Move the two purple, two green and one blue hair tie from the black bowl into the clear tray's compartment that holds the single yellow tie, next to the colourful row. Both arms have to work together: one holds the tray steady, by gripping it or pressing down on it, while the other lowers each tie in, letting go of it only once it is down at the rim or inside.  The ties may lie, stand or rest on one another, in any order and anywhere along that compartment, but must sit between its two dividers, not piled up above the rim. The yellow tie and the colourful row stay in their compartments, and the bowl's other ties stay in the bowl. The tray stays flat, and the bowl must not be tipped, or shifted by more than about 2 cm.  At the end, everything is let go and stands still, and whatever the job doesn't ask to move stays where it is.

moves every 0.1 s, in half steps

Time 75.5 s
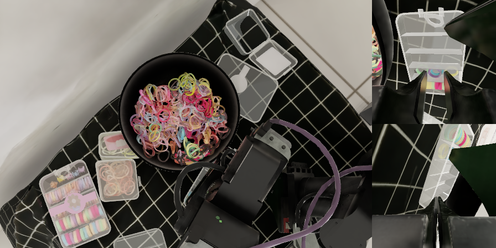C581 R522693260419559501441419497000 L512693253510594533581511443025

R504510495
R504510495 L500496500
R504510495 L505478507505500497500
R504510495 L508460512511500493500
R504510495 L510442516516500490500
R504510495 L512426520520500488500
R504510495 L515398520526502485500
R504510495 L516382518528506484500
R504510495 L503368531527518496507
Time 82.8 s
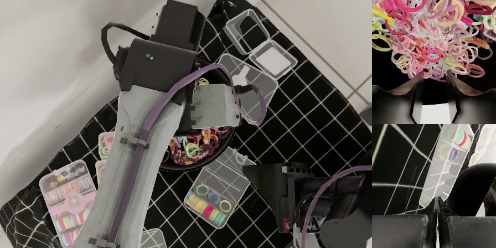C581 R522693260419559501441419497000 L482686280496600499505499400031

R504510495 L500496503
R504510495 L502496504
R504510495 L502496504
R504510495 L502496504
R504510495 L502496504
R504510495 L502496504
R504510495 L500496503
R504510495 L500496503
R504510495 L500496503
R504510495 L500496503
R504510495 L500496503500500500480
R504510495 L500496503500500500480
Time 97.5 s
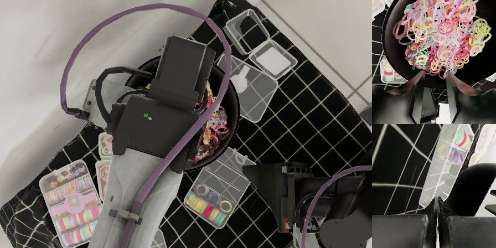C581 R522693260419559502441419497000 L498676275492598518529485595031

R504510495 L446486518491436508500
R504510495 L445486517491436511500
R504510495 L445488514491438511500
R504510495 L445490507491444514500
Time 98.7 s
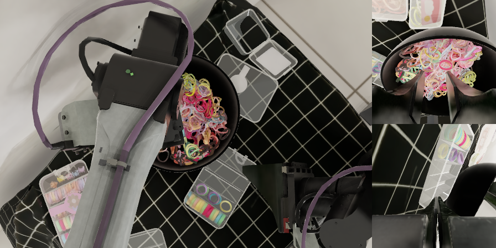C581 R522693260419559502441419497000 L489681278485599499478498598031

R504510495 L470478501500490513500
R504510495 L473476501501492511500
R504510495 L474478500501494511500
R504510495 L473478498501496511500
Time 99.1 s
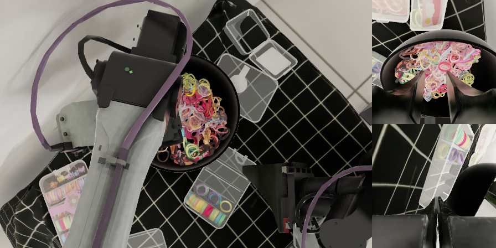C581 R522693260419559502441419497000 L488681278483599498476498597031

R504510495 L477480499501496508500
R504510495 L483484502502498507500
R504510495 L490488500
R504510495 L498492499
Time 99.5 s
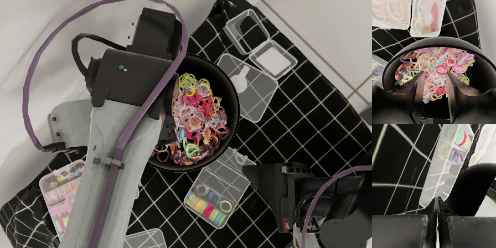C581 R522693260419559502441419497000 L485679278479598497474497597031

R504510495 L502494501
R504510495 L503494503
R504510495 L504494501
R504510495 L503494503
R504510495 L503494503
R504510495 L504494501
R504510495 L503494503
R504510495 L504494501
R504510495 L503494503
R504510495 L503494503
R504510495 L503494503
R504510495 L503494503
R504510495 L503494503
R504510495 L503494503
R504510495 L502496501
R504510495 L502494501
R504510495 L499500502500500500500
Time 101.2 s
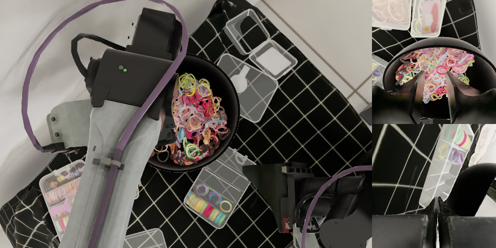C581 R522693260419559502441419497000 L485679278479598498474497597031

R504510495 L497510500
R504510495 L496518499496500499500
R504510495 L497524497494500501500
R504510495 L496524499
R504510495 L497528497493500499500
R504510495 L495532496492500501500
R504510495 L495536496492500501500
R504510495 L495540496489500501500
R504510495 L497542495489500501500
R504510495 L495544493489500501500
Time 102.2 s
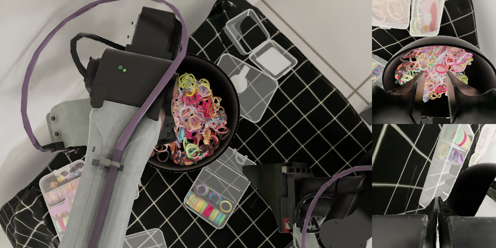C581 R522693260419559502441419497000 L485678279479598498474496597031

R504510495 L495548491486500501500
R504510495 L495550491486500501500
R504510495 L495550491486500501500
R504510495 L495550491486500501500
R504510495 L495550491486500501500
R504510495 L495550491486500501500
R504510495 L495544491489500501500
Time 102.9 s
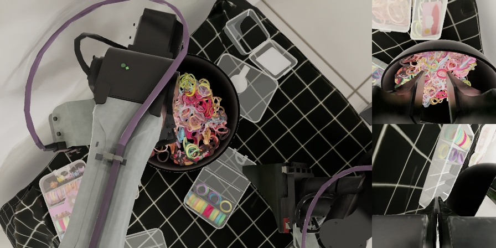C581 R522693260419559502441419497000 L485682278478597495474499597031

R504510495 L497528495492500501500
R504510495 L497510497
R504510495 L498504499
R504510495
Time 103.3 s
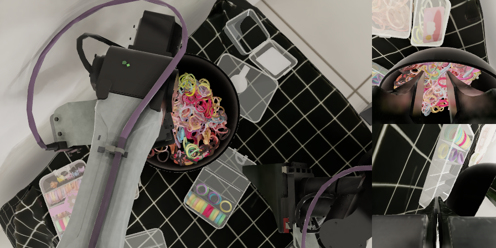C581 R522693260419559502441419497000 L484685278478597493474502597031

R504510495
R504510495
R504510495 L501498498501500498480
R504510495 L501498498501500498480
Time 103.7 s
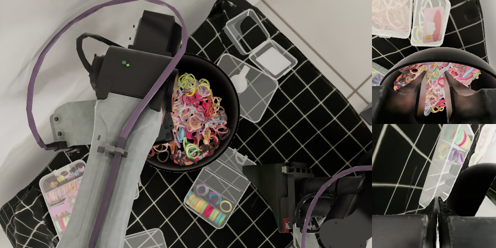C581 R522693260419559502441419497000 L485685278478597493474502597020

R504510495 L501500498500500500487
R504510495 L501500498500500500494
R504510495 L501500498500500500495
R504510495 L501498498500500500495
R504510495 L503484503504500498505
R504510495 L503470505507500498500
R504510495 L506452508513500497500
R504510495 L508436512515500497500
R504510495 L520426511521512494500
R504510495 L528414510525524489500
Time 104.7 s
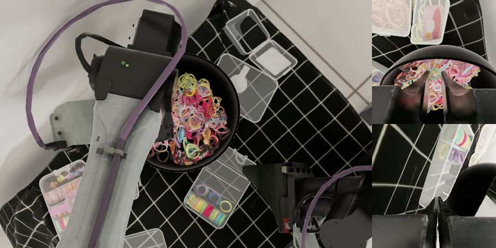C581 R522693260419559502441419497000 L485683278479598494476500597017

R504510495 L539416506526538488500
R504510495 L543428504526546488500
R504510495 L550446502525554489500
R504510495 L556456502525558489500
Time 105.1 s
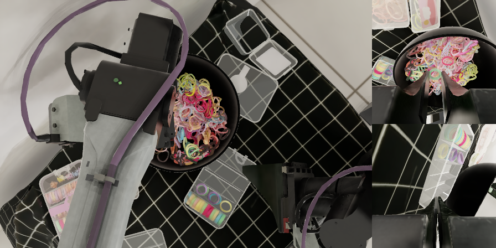C581 R522693260419559502441419497000 L488676276484599504495495600017

R504510495 L559456504527560489500
R504510495 L557452506530560489500
R504510495 L555450506532558490500
R504510495 L553450508532558490500
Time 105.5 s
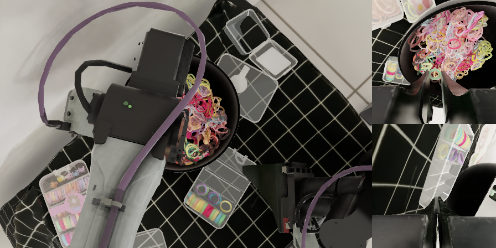C581 R522693260419559502441419497000 L493675274490599513521490597017

R504510495 L553452508532560493500
R504510495 L552454506532560493500
R504510495 L551456504532560493500
R504510495 L550454502534560494500
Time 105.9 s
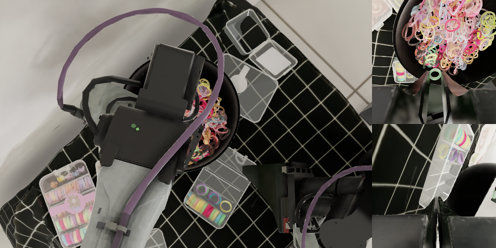C581 R522693260419559502441419497000 L498675271496598520546484588017

R504510495 L550454502535560495500
R504510495 L549454504536560494500
R504510495 L549454504538558495500
R504510495 L546456504538558495500
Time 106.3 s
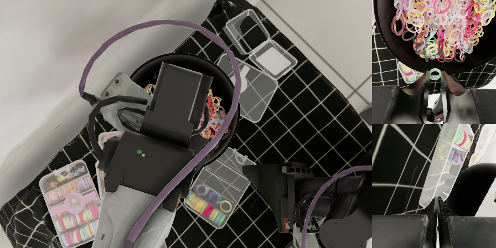C581 R522693260419559502441419497000 L502674268503596527567478571017

R504510495 L546456504539558496500
R504510495 L547456505539558496500
R504510495 L545458506541558497500
R504510495 L545458506541558497500
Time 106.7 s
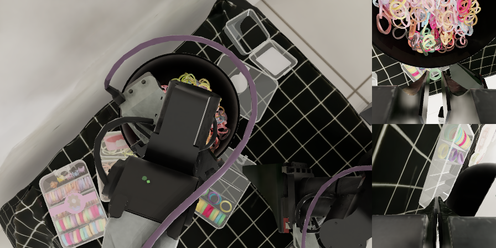C581 R522693260419559502441419497000 L505675264510594533583474549017

R504510495 L543460504543558499500
R504510495 L545460506543558499500
R504510495 L545460506545558498500
R504510495 L543460507545558498500
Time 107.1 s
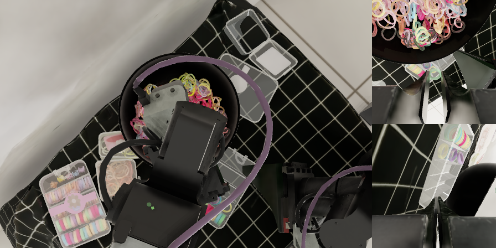C581 R522693260419559502441419497000 L507676260517591538593473524017

R504510495 L543462507545558498500
R504510495 L544462510545556498500
R504510495 L543464507547556500500
R504510495 L543466507547556500500
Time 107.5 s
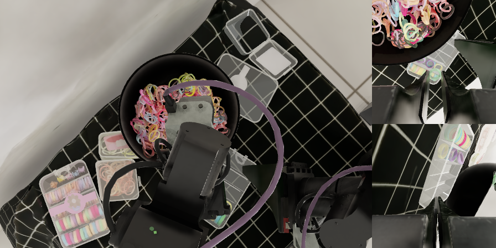C581 R522693260419559502441419497000 L509678257524588542597475497017

R504510495 L542468506547556500500
R504510495 L542470509547556500500
R504510495 L540476507546558501500
R504510495 L542482506546558501500
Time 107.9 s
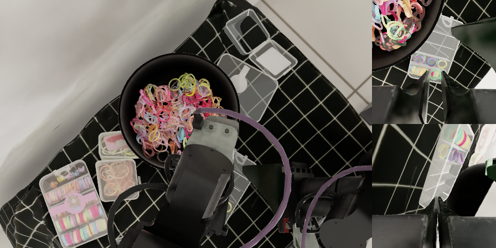C581 R522693260419559502441419497000 L511682253531585543594481470017

R504510495 L540490507540552502500
R504510495 L538490511534542500500
R504510495 L537486515531534497500
R504510495 L534488515527528496500
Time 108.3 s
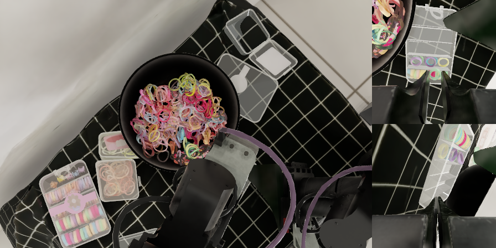C581 R522693260419559502441419497000 L511687250535583543587488452017

R504510495 L531486515524522493500
R504510495 L531486515519516492500
R504510495 L530488517516512493500
R504510495 L530492514514510493500
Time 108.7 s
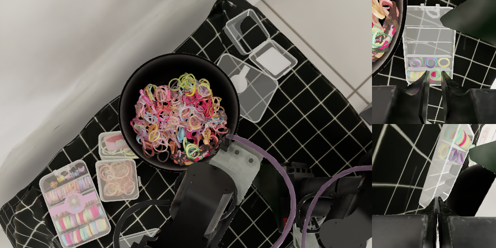C581 R522693260419559502441419497000 L512688250536583543585490448017

R504510495 L530498511511510493500
R504510495 L526504509508510494500
R504510495 L525506508507510495500
R504510495 L526500509509508495500
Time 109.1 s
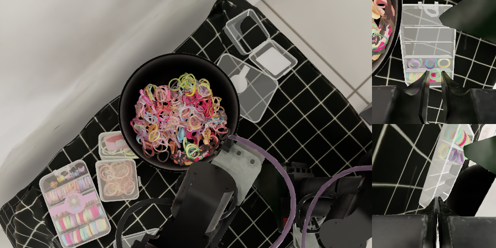C581 R522693260419559502441419497000 L512689250536583542584490446017

R504510495 L527494512511508493500
R504510495 L527490512511506493500
R504510495 L525490510511506493500
R504510495 L527490512511506493500
R504510495 L525492510511506493500
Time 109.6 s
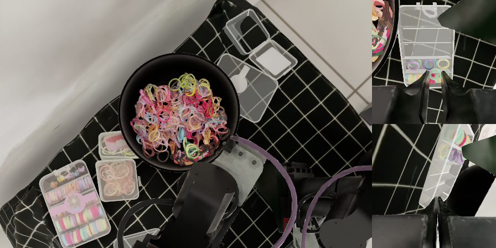C581 R522693260419559502441419497000 L513689250537583542583491445017

R504510495 L522490511509504492500
R504510495 L515492510508504494500
R504510495 L510494510504502495500
R504510495 L505496507
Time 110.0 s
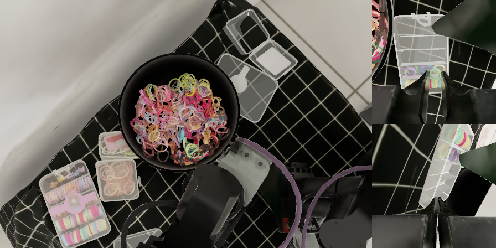C581 R522693260419559502441419497000 L515689251540580544582490443017

R504510495 L503498503
R504510495
R504510495
R504510495
R504510495
R504510495
R504510495
R504510495 L500496503
R504510495 L500496503
R504510495 L500496503
R504510495
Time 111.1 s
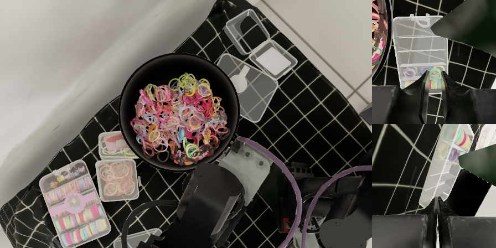C581 R522693260419559502441419497000 L515689251540580544582490443017

R504510495
R504510495
R504510495
R504510495
R504510495 L498508496
R504510495 L498514493497500503500
R504510495 L498518493496502502500
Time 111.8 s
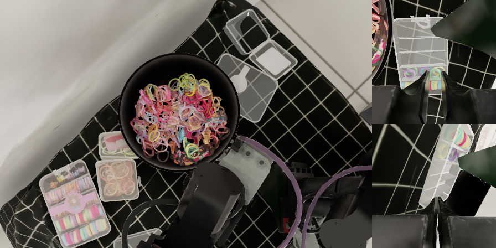C581 R522693260419559502441419497000 L515689251540580544582490443017

R504510495 L498520493495502503500
R504510495 L499520492
R504510495 L498514493
R504510495 L499510494497500503500
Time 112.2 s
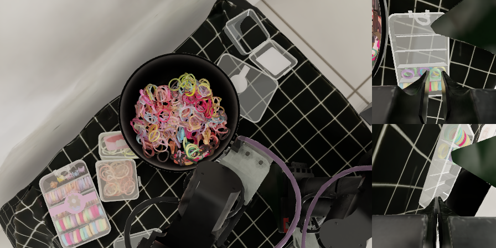C581 R522693260419559502441419497000 L515691250540582542582490443017

R504510495 L499508494
R504510495 L499508494
R504510495 L501506496
R504510495 L501504496
R504510495 L500504497
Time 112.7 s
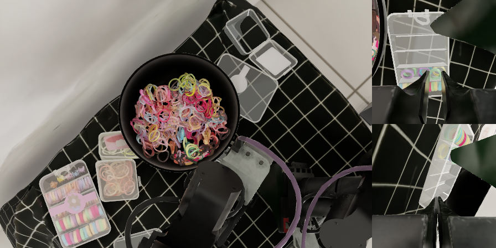C581 R522693260419559502441419497000 L515692250540582542581490443017

R504510495 L498504496
R504510495 L497504497
R504510495 L497504497
R504510495 L497504497
R504510495 L497504497
R504510495 L497504497
R504510495 L497504497
R504510495 L497504497
R504510495 L497504497
R504510495 L498504496
R504510495 L498504496
R504510495 L498504496
R504510495 L498504496
R504510495 L498504496
R504510495 L498504496
R504510495 L500504497
R504510495 L498504496
R504510495 L500502497
R504510495 L500502497
R504510495 L500502497
R504510495 L500502497498502499514
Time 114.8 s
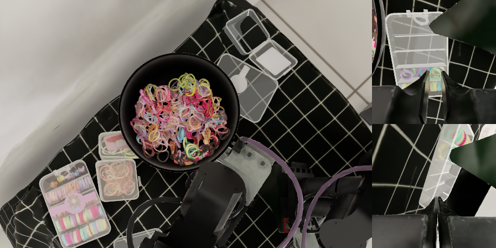C581 R522693260419559502441419497000 L516692250539582541581490443018

R504510495 L498502499498502499506
R504510495 L497502497
R504510495 L496502499
R504510495
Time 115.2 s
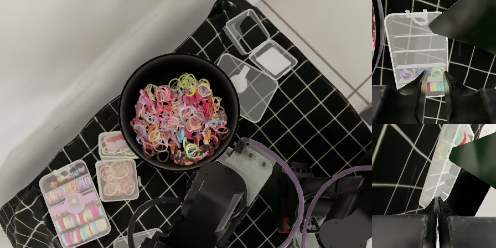C581 R522693260419559502441419497000 L516692250539582542581491442023

R504510495
R504510495
R504510495 L503484503503500497500
R504510495 L506466508509498495500
R504510495 L508448509514500493500
R504510495 L509432515518498491500
R504510495 L501416506521498487500
R504510495 L496402502527498486500
R504510495 L489396485528498484500
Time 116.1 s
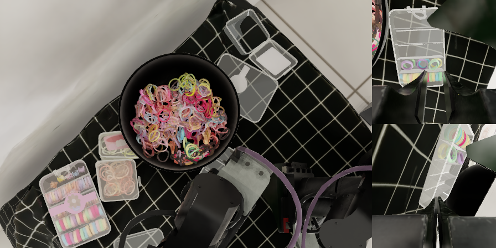C581 R522693260419559502441419497000 L514686247541580545581491442023

R504510495 L483394476530500483500
R504510495 L480400471528500484522
R504510495 L480406473528500484522
R504510495 L484412484527498486514
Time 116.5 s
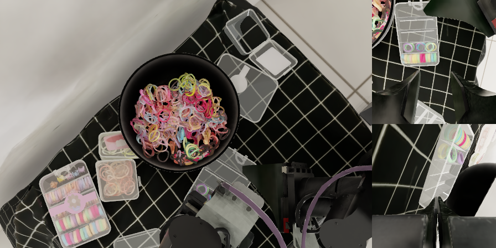C581 R522693260419559502441419497000 L511676240545573551580492441044

R504510495 L488416493524498486500
R504510495 L493434502519498490500
R504510495 L497448510518498491500
R504510495 L500460513514498493500
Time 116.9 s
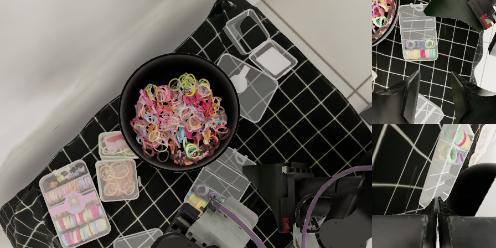C581 R522693260419559502441419497000 L510671238546570554580493441044

R504510495 L500462513514498493500
R504510495 L502458517515498491500
R504510495 L502458517516498493500
R504510495 L503462515514498493500
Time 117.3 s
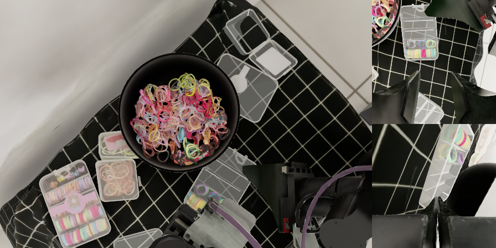C581 R522693260419559502441419497000 L509670238547569555580493441044

R504510495 L504470514512500495500
R504510495 L504482514508500496500
R504510495 L504486514507500498500
R504510495 L504488511505500497500
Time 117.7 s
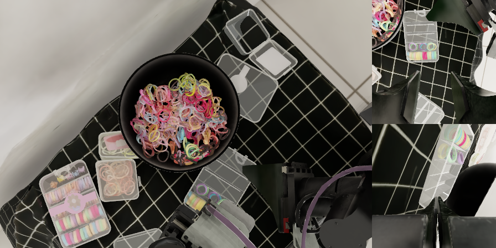C581 R522693260419559502441419497000 L509668239547567557581494441044

R504510495 L504490508
R504510495 L503492505
R504510495 L505494504
R504510495 L503496503
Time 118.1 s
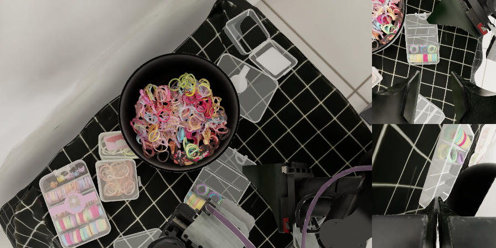C581 R522693260419559502441419497000 L509667240548566558581494441044

R504510495 L502496501
R504510495 L502496501
R504510495
R504510495
R504510495
R504510495
R504510495
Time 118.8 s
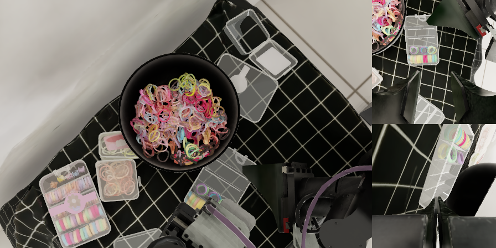C581 R522693260419559502441419497000 L510666240548565559580494441044

R504510495
R504510495
R504510495
R504510495 L500508513498498509465
R504510495 L498516527496496515465
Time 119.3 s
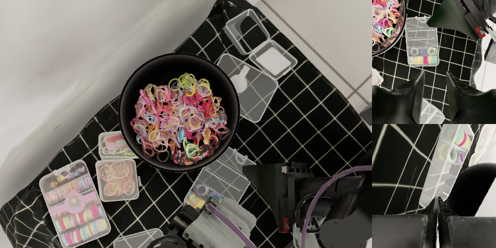C581 R522693260419559502441419497000 L510665241548564559580494441020

R504510495 L497540544490494528479
R504510495 L491574549481492542500
R504510495 L483596546478492549500
R504510495 L480598533478494549500
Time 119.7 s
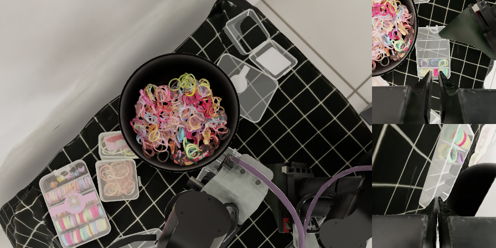C581 R522693260419559502441419497000 L511671252538573557582501443009

R504510495 L479582516481496542500
R504510495 L478572508484496538500
R504510495 L479566501486496535500
R504510495 L481564498486498533500
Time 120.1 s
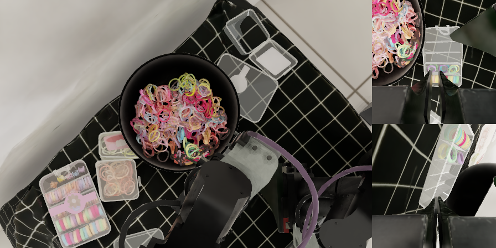C581 R522693260419559502441419497000 L511678257528579554582509444009

R504510495 L482562493485498531500
R504510495 L481556492486498527500
R504510495 L482552488487498525500
R504510495 L480550483487500523500
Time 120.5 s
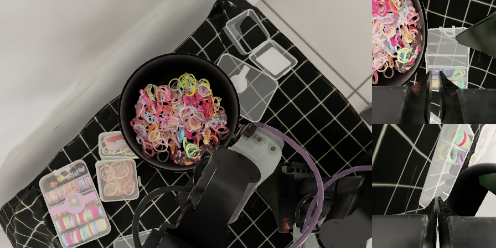C581 R522693260419559502441419497000 L510682258523582552582512444009

R504510495 L481552482485500524500
R504510495 L483552483485500524500
R504510495 L484550482487500523500
R504510495 L484544479488500521500
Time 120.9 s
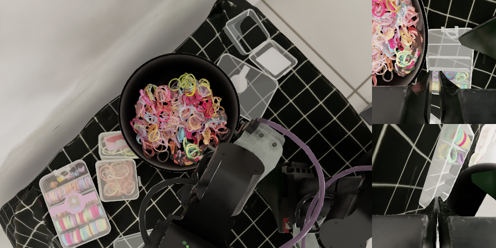C581 R522693260419559502441419497000 L510685259520584550582514444009

R504510495 L483538476490500518500
R504510495 L485534477489500517500
R504510495 L485534477489500517500
R504510495 L485534477489500517500
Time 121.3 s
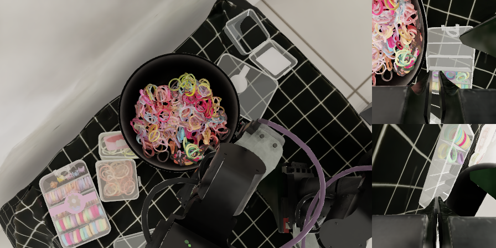C581 R522693260419559502441419497000 L510686259518585549581515444009

R504510495 L487530479491500514500
R504510495 L489520485494500511500
R504510495 L492510491496500505500
R504510495 L495508493
